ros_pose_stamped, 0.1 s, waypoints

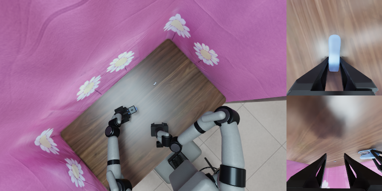R 307 -91 77, 29 -24 -93, 63 78 0, 49. L 493 5 20, -13 -43 -90, -96 28 0, 30. Camera 447 -86 1205, 5 -5 -100, -67 -75 0
right_pose: {position: {x: 0.3074, y: -0.0910, z: 0.0772}, orientation: {x: 0.327, y: 0.926, z: -0.064, w: 0.179}}
right_gripper: {position: 0.0491}
left_pose: {position: {x: 0.4928, y: 0.0048, z: 0.0197}, orientation: {x: 0.585, y: -0.779, z: 0.136, w: 0.183}}
left_gripper: {position: 0.0298}

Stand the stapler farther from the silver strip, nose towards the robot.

right_pose: {position: {x: 0.3071, y: -0.0906, z: 0.0773}, orientation: {x: 0.327, y: 0.926, z: -0.062, w: 0.178}}
right_gripper: {position: 0.0501}
left_pose: {position: {x: 0.4853, y: 0.0193, z: 0.0366}, orientation: {x: 0.548, y: -0.805, z: 0.131, w: 0.183}}
left_gripper: {position: 0.0199}
